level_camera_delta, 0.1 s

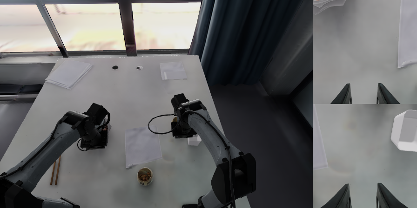R 117 697 371, -1 99 11, 100 0 8, 28. L -250 693 318, 0 99 11, 100 -1 9, 27. Camera 857, 0 78 63, 100 0 0

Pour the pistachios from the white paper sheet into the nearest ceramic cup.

R512493495505499500501 L487496495504501502501
